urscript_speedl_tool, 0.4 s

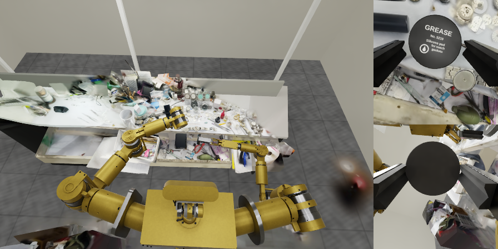R 81 1102 585, -98 2 20, 10 92 37, 67. L -62 1220 760, -1 94 34, 95 -10 31, 78. Camera 1414, 0 85 53, 100 0 0

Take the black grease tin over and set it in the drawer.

speedl(in_tool([0.000, 0.000, 0.000, 0.00, 0.00, 0.00]), a=5) # right
rq_move(182) # right
speedl(in_tool([-0.015, -0.001, -0.064, -0.07, -0.12, -0.07]), a=5) # left
rq_move(34) # left
